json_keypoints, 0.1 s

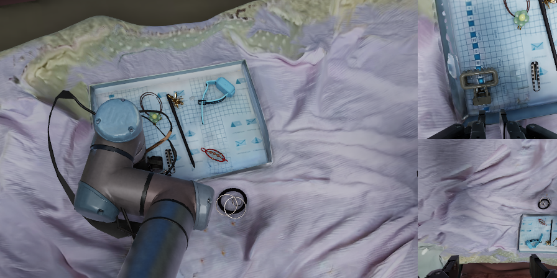R 375 -333 456, 48 2 -88, 0 100 2, 88. L 579 161 100, 1 4 -100, -15 -99 -4, 21. Camera 126 94 1396, 36 -8 -93, -21 -98 0
{"right": {"points": [317.4, -335.6, 560.8, 375.4, -387.0, 454.5, 375.5, -279.5, 457.0]}, "left": {"points": [577.4, 156.3, 219.7, 575.8, 140.7, 99.0, 581.9, 180.9, 100.6]}}

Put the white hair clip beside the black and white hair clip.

{"left": {"points": [551.7, 136.0, 214.7, 541.3, 116.0, 95.0, 557.0, 153.8, 94.4]}}
